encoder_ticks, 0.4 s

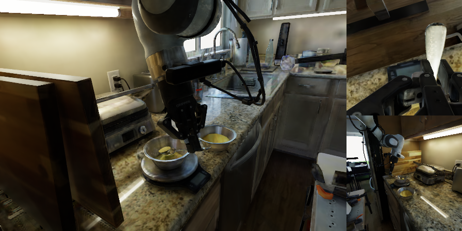R joints 21 0 -8 -134 9 115 25, 391 125 136, -36 7 -93, 30 95 -4, 15. Camera 197 450 374, 56 -73 -39, -81 -59 -6
2287,2044,1957,519,2151,3359,2335,15

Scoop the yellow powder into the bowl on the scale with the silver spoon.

2235,2238,1942,790,2229,3060,2249,0
